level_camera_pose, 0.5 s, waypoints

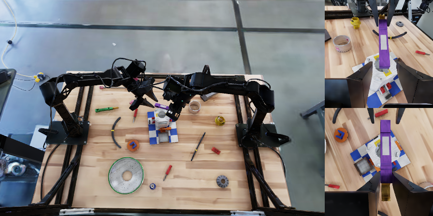R 56 831 384, -34 94 -1, 41 16 90, 16. L -35 849 422, 74 52 -42, -41 -14 -90, 35. Camera 1024, 1 91 42, 100 -1 0
R514708346466594499541516590016 L491712355574552458459486410035

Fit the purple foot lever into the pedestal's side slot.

R514708346466594499541516590000 L494714354574552458459486410034
